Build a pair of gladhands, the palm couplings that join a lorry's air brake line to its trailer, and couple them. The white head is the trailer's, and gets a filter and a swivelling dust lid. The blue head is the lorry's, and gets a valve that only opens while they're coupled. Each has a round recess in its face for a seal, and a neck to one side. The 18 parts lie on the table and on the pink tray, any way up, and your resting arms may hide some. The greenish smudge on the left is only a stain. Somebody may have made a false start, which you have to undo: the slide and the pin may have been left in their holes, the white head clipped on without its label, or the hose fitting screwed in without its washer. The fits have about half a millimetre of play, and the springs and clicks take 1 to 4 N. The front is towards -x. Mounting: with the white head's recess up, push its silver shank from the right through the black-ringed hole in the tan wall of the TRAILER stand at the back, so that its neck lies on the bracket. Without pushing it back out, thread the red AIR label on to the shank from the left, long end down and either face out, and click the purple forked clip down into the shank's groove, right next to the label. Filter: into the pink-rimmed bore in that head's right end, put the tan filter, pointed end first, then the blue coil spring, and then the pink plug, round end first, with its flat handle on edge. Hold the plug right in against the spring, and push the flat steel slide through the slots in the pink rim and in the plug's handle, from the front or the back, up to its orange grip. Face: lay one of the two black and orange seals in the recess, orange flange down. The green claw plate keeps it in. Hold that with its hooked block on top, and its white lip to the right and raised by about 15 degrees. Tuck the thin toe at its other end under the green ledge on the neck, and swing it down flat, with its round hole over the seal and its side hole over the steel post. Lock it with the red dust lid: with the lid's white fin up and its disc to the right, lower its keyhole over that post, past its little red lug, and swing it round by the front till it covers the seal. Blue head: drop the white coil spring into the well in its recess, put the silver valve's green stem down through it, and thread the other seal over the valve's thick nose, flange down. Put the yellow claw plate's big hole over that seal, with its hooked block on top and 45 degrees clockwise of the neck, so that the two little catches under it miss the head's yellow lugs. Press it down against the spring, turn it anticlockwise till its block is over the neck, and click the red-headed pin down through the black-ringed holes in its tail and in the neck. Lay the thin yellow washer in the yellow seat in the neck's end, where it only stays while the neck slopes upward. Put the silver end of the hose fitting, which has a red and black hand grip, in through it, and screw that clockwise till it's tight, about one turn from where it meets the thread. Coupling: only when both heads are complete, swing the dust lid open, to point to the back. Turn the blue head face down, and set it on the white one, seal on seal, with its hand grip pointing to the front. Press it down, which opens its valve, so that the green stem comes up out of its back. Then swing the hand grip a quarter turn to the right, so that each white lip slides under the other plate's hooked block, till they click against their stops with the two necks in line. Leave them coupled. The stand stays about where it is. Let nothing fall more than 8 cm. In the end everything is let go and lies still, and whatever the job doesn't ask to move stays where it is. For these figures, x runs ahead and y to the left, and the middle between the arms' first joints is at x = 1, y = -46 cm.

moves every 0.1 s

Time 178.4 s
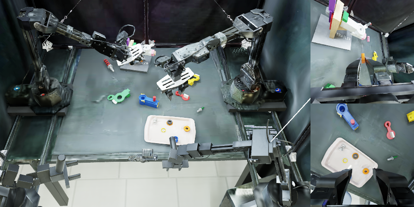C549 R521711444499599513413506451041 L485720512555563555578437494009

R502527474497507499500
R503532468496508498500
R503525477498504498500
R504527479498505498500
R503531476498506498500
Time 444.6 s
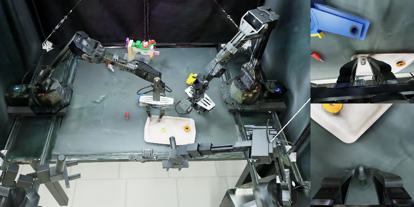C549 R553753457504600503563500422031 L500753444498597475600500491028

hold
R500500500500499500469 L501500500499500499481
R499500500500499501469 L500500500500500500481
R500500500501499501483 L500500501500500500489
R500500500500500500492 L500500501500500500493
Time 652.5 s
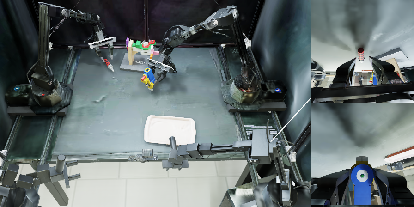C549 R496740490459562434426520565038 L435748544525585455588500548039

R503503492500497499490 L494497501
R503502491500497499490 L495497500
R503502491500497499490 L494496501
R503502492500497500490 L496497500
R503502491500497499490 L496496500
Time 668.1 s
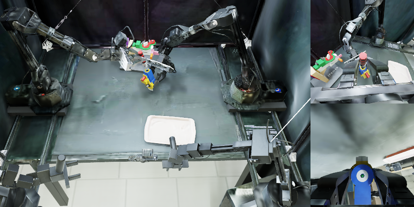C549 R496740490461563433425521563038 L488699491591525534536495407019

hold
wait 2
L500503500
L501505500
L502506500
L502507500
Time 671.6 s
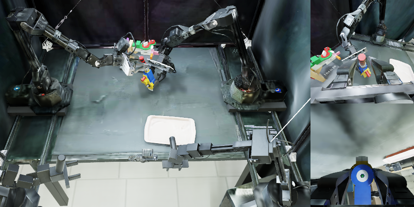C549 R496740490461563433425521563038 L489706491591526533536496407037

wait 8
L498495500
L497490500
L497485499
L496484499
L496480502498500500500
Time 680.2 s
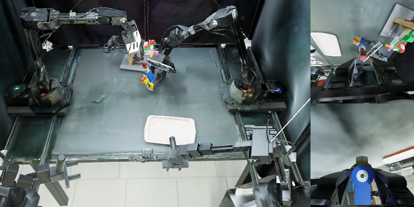C549 R496740490461563433425521563038 L487701491529596505494497600041

L500516499
L499514499
L499511499
L499511499
L499511499
L499510499
L498510499
L499510499
L498510499
L498510499
L498510499
L498510499
L498510499
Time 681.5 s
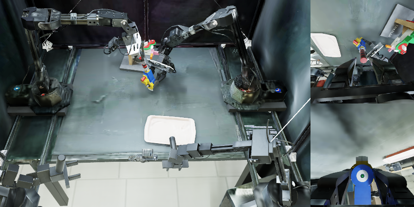C549 R496740490461563433425521563038 L487703491528596504494497600041

L499508499
L500505500
L500503500
L500502500
hold
hold
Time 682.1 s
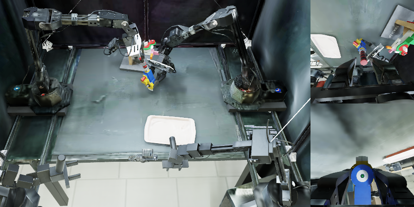C549 R496740490461563433425521563038 L487705491527596504494497600041

L500501500501500500460
L500501500500500500460
L500501499500500500472
L500501499500500500481
L500501499500500500481
L500501499500500500481
L500501499507523501490
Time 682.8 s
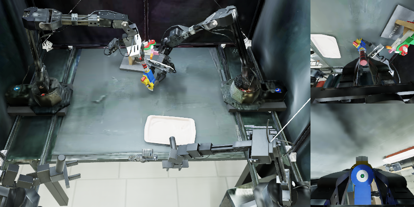C549 R496740490461563433425521563038 L487705491527596505499496600020

L499501499514545503490
L500500500518557503490
R500500500 L500501501518559504490
L501500500518559504490
R500499501 L500500500518559504490
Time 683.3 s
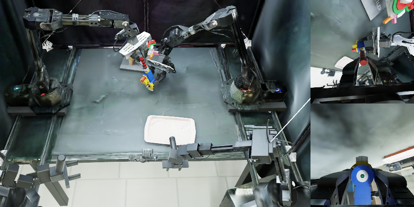C549 R496740489461563432425521563038 L487705490528596505577475559020

L500499501518559503490
L500499501518559503490
L500499501519559504490
R500499501 L501498501519559503490
R500498501 L501498502519560503490
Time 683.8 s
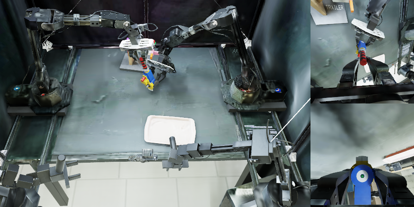C549 R496740489461563432425521563038 L487706490528596503592474473020

R499498501 L501497503519560503490
R499497501 L501497502519560503490
R499497500 L501496502519559503490
R499497500 L502496502519559502490
R499497500 L502496501519560502490
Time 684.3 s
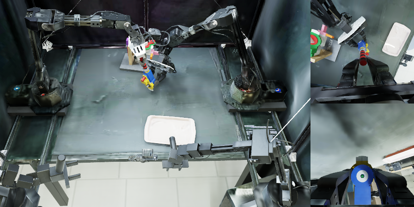C549 R496740489461562432425522563038 L486706491527596502517498401020

R499497500 L502496501519560502490
R498497501 L502496500519560502490
R498497501 L502496500518559502490
R499498501 L501496499518560502490
R499497500 L501495498518560502490
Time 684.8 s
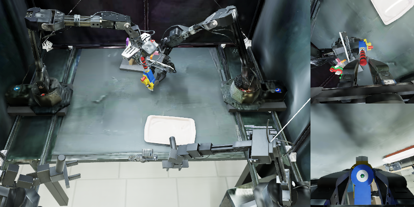C549 R496740490461563432425522563038 L487706491526597503428521434020

R499497500 L500495498518560502490
R498497500 L499495497518560502490
R498496500 L499495497518559502490
R498496500 L498495498518559502490
R498496501 L498494498518559502490
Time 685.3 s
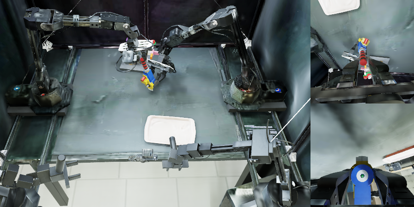C549 R496740489461563432425521562038 L488706491526596504407523530020

R498496501 L498495498518560502490
R499496500 L498495499517559503490
R498496500 L498494500517559503490
R498496500 L498494500517559502490
R498496500 L499494500511536501490
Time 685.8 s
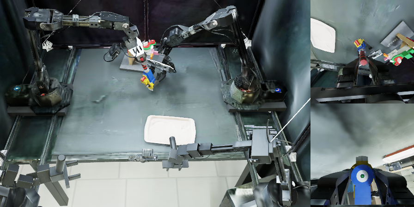C549 R496740489462563432425522563038 L487707490526597505471503596020

R498496500 L499494500504514499490
R499496500 L499494500501503499521
R498496500 L499494500501502499521
R499497500 L499495500500501499517
L499495500
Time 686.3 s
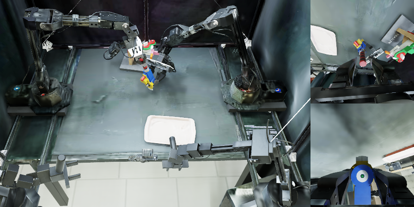C549 R496739490461563432425521563038 L487706490526597504477502597039

L499495501
L499495501
L499495501
L499495501
L499495501
L500495501
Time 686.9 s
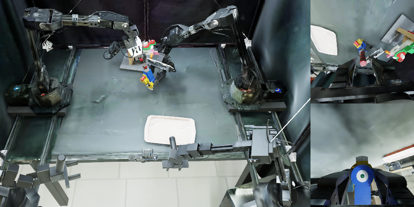C549 R496739490461563432425521563038 L487706490526596504478502598039

L500497501
L500497501
L500497501
L500497501
L500497501
L500497501
L500497501
L500497501
L500497501
L500497501
L500497501
L500497501
L500498501
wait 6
L500499500495482499500
L501499500489464498500
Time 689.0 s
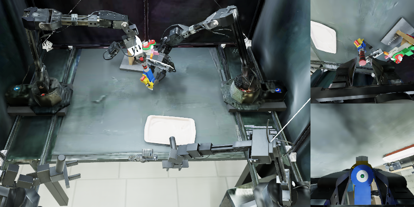C549 R496739490461563432425521563038 L487705490527596504465506593039

L501499500486454497500
L500500498486453497500
L500500498486453497500
L500500497486453497500
L501500496485453497500
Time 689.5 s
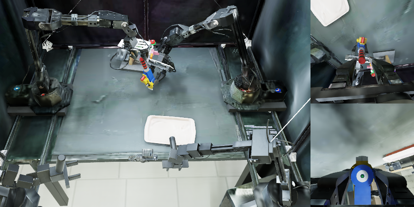C549 R496739490461563432425521563038 L487705492526596504410523538039

L501500495485453497500
L501501496491471499461
L502500496496489500461
L503501495499498500475
L503501496499500500483
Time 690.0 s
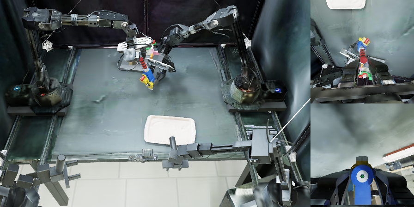C549 R496738489461562432425521563038 L486705492526596504404526505017

L502502496499500500483
L502502496499500500483
L502502496505518501490
L502502496511536502490
L502502497514546502490
L501502497514548503490
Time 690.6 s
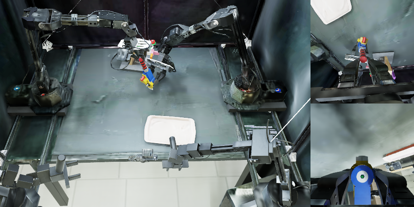C549 R496738490461563433425521563038 L487704491527596504415522548017

L501502497515548503490
L499503497515548504484
L499503498515547503486
L498503499515548504487
L497504500509530503489
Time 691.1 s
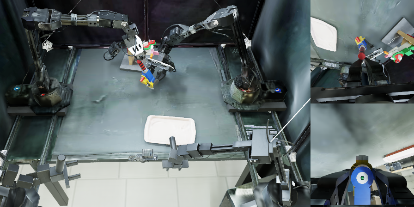C549 R496739490461563433425520563039 L488704490528596504473504596000

L497505501503511503500
L498504501500501502540
L498505500500500502540
L499504499500500501529
L499504499500500501510
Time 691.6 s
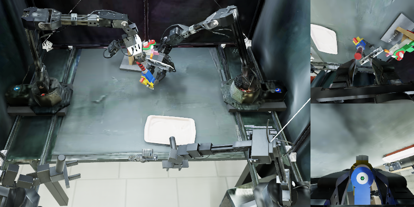C549 R496739490461563432425520562038 L487704490528596504478502597038

L499504499
L499504499
L499504499
L499504499
L499504499
L499504499
L499504499
L499504499
L499504499
L499504499
L499504499
L499504499
L499504499
L499504498
L499503498
L499503498
L499503499
L500503499
L500503499
L500503499
L499503499
L499503499
L499502500
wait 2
L497492499
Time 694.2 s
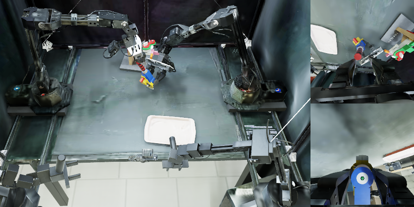C549 R496738490461563433425521563038 L487705490527596505478502597039

L495482496
L494474496
L495466495
L498474496494478497500
L501484498487456495500
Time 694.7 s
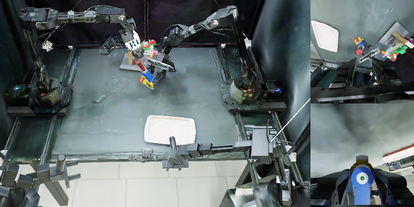C549 R496738490461563432425521563038 L484698490525597504469504595039

L502491498483444495500
L502492498483441495500
L502493498483441495500
L503493498483442494500
R504498497503496499490 L503493498483442494500
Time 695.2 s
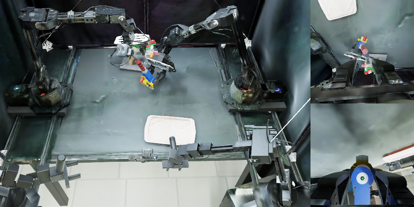C549 R496739490461563433425521562038 L484697490525597504404524516039

R509495495506492499490 L503493499482441495500
R514490493510487498490 L504494498482441495500
R517486492513484497490 L504495499482441495500
R518485495515484497490 L504497498482441495500
R519485498516484497490 L504497498482441495500
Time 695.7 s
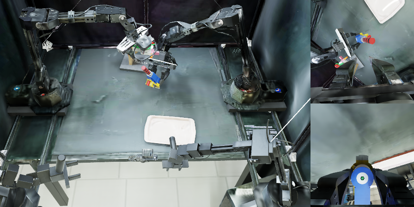C549 R503736487478575438415516549038 L483696490526597504437519424039

R519484502516485497490 L505497498489464497500
R518484505517486496490 L505496499495486498500
R517484509518487496490 L505496499499497498500
R516484510518487497490 L504497499
R516482513519488497490 L504497499
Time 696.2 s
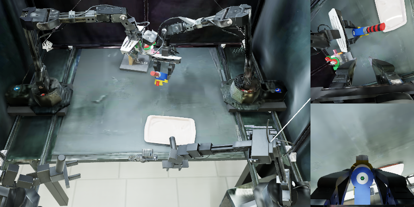C549 R512730489496589455407513534038 L484696490526597503456515412039

R515481515520489497490 L504496499
R514479518520490497490 L503496499
R513478520521491498490 L503496499
R512475522522492498490 L503496499
R511474523522493499490 L503496499
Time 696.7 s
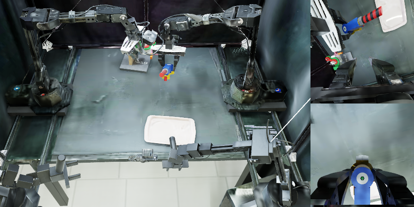C549 R519721497505598483403509524038 L484696490526596503456515412039

R510472523522494499490 L503497499
R509470526523495499490 L503497499
R509467527523496500490 L502498499
R508464526523496501490
R507462527523498502490 L498495511499496499460
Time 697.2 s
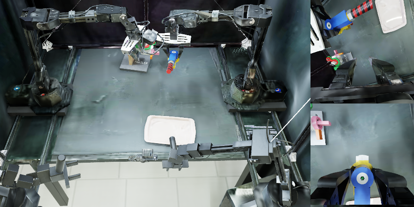C549 R524708507507599515402504520038 L485695489527596503457515411032

R507462526523498502490 L496492522498491498460
R504473519516499502490 L495493521498491498475
R500485511509499501490 L499491527498486498494
R498494506504500501490 L503488530498483496500
R497497504503500501490 L506491535497480496500
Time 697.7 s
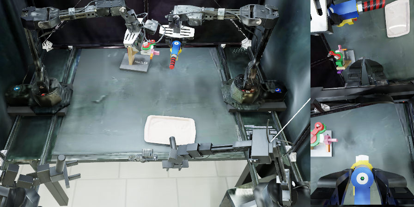C549 R526700511507595530402501519038 L485692499531595505475514404000

R497498504 L506497539496479496500
R497498504 L506502539497479496500
R497498503 L507505538497479496500
R498498503 L507509537497479496500
R498498503 L507513539497479496500
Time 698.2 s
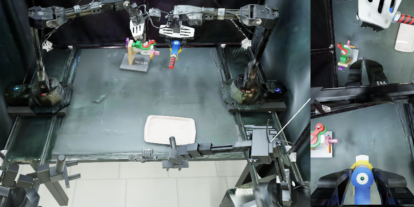C549 R526700512506595531402500519038 L489693514534593511508509401000

R498498503 L506517540497479496500
R498499502 L506520539497479496500
R498499502 L506523538497480496500
R498499503 L505523534498482497500
R498499502 L503520527499486497500
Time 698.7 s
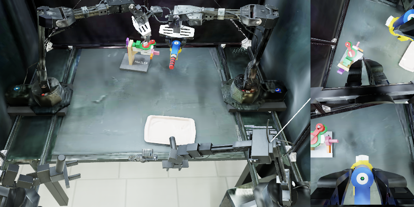C549 R526700512506595531402500519038 L493702528535592517538502408000

R498499502 L503516521499490498500
R498499502 L501516518499492499500
R498499502 L499515516499493499500
R498499502 L499511514500494499500
R498499502 L498511512500495500500
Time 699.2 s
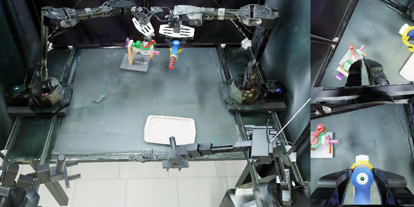C549 R526699512506595532402500519038 L495707534536591520548500412000

R499499502 L497512509500496501500
L497510509500496501500
L496510509500496501500
L496510510499496500500
L495509509499497501500
